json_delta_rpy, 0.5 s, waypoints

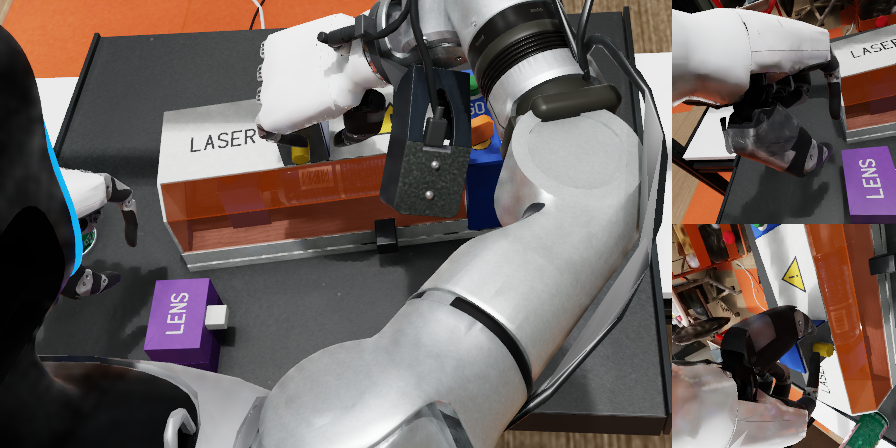R 359 -39 164, 28 7 -96, -6 100 6, 23, tips 10 85 182, 0 124 182, -11 83 117, -28 85 117, -46 87 119. L 264 131 126, 6 -26 -96, -97 23 -12, 28, tips 6 -80 184, -4 -126 180, -16 -83 118, -33 -83 117, -51 -87 118. Camera -117 -199 740, 55 19 -81, 11 -98 -16

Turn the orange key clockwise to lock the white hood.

{"right": {"position": {"x": -3.7, "y": -35.9, "z": 12.6}, "rotation": {"roll": -0.2, "pitch": 7.5, "yaw": -22.1}, "grip": 0.31, "thumb": {"thumb_x": 0.0, "thumb_y": 0.5, "thumb_z": -0.2}, "middle": {"middle_x": 0.0, "middle_y": 0.0, "middle_z": -0.1}}, "left": {"position": {"x": 13.9, "y": 18.3, "z": 41.9}, "rotation": {"roll": -8.2, "pitch": -5.3, "yaw": -7.1}, "grip": 0.35, "thumb": {"thumb_x": 0.0, "thumb_y": -0.8, "thumb_z": -0.3}, "index": {"index_x": 0.0, "index_y": 0.8, "index_z": -0.2}, "ring": {"ring_x": 0.0, "ring_y": 0.0, "ring_z": -0.2}, "little": {"little_x": 0.0, "little_y": 0.0, "little_z": -0.1}}}
